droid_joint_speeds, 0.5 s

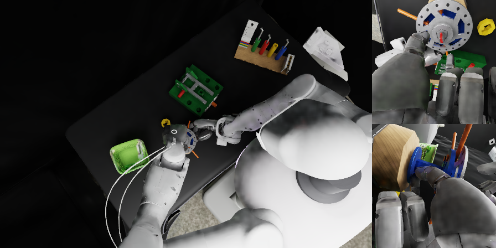R joints 57 -12 -19 73 -34 -37 6, 353 172 62, -8 94 -34, -88 10 46, 0, tips -36 -92 188, -35 -96 188, -22 -78 94, -2 -80 88, 17 -86 79. L joints 120 -64 -56 119 -100 0 -12, 353 192 164, -5 1 -100, 93 -36 -5, 50, tips -56 67 192, -56 129 193, -27 82 91, -7 83 86, 12 89 76. Camera 222 258 1208, 16 -11 -98, -59 -81 -1

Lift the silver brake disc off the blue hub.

[0.00, 0.00, 0.00, 0.00, 0.00, 0.00, 0.00, 1.00, 0.000, 0.000, 0.000, 0.000, 0.000, 0.000, 0.000, 0.000, 0.000, 0.000, 0.000, 0.000, 0.000, 0.000, 0.000, -0.15, 0.17, -0.08, -0.12, -0.01, -0.24, -0.10, 0.43, 0.000, 0.000, 0.000, 0.000, 0.000, 0.000, 0.000, 0.000, 0.000, 0.000, 0.000, 0.000, 0.000, 0.000, 0.000]
